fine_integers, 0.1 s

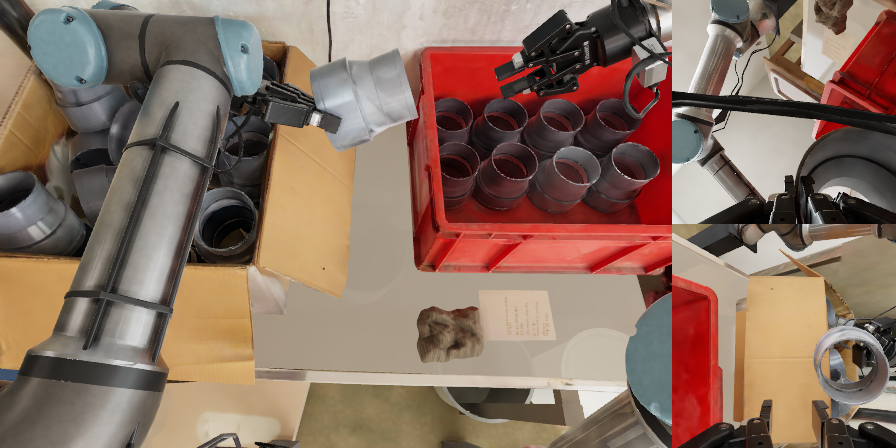R 612 -120 427, -13 85 -51, 4 51 86, 36. L 516 136 447, -27 -94 -23, 79 -7 -61, 8. Camera 169 111 890, 40 3 -91, 3 -100 -2
61154,-12037,42657,479,-26158,-14865,3596,51639,13598,44698,12169,18419,-16676,836

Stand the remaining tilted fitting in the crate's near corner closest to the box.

59823,-5855,42650,1397,-25082,-16362,3638,52107,10986,43931,12045,17903,-17133,0
